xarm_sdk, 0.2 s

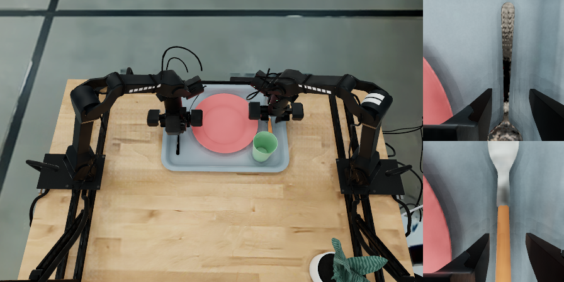R 209 -185 38, 0 0 -100, 0 -100 0, 29. L 165 158 38, -21 -1 -98, -1 100 -1, 30. Camera -318 30 1043, 40 0 -92, 2 -100 0
right.set_servo_cartesian([208.6, -185.5, 38.1, -179.8, 0.2, 0.1])
right.set_gripper_position(312)
left.set_servo_cartesian([164.9, 157.6, 38.0, -179.5, -12.1, -179.4])
left.set_gripper_position(320)

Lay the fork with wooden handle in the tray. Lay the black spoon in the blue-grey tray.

right.set_servo_cartesian([193.6, -204.5, 63.9, -179.7, 0.1, 0.3])
right.set_gripper_position(316)
left.set_servo_cartesian([153.2, 178.5, 65.6, -179.6, -12.3, -179.5])
left.set_gripper_position(322)
